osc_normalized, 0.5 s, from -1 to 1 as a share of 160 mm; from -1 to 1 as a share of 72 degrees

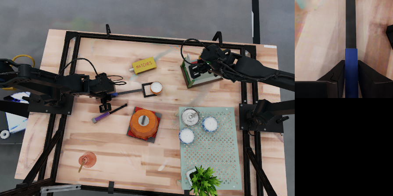R 198 -176 180, 55 32 -77, -51 86 0, 17. L 53 210 20, 13 -48 -87, -96 -26 0, 13. Camera -200 25 1005, 25 2 -97, 9 -100 1

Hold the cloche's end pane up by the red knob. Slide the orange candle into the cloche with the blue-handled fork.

[0.000, 0.000, 0.069, -0.001, 0.001, -0.003, 0.85, 0.037, -0.139, 0.001, 0.000, 0.000, 0.000, 1.00]
